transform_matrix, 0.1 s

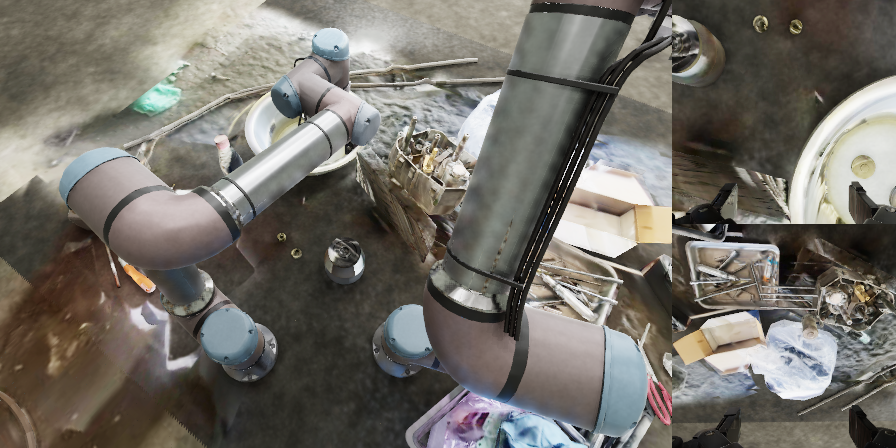R 274 -473 708, 39 -27 -88, 59 81 2, 87. L 500 -49 265, 4 -2 -100, 71 71 1, 88. Camera -183 -49 1037, 48 1 -87, -2 -100 -2
right matrix: -0.710 0.585 0.392 0.274 0.522 0.811 -0.266 -0.473 -0.473 0.016 -0.881 0.708; gripper: 0.087
left matrix: -0.707 0.706 0.038 0.500 0.706 0.708 -0.020 -0.049 -0.041 0.013 -0.999 0.265; gripper: 0.088

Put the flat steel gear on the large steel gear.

left matrix: -0.881 0.470 0.062 0.608 0.470 0.883 -0.013 -0.041 -0.061 0.018 -0.998 0.205
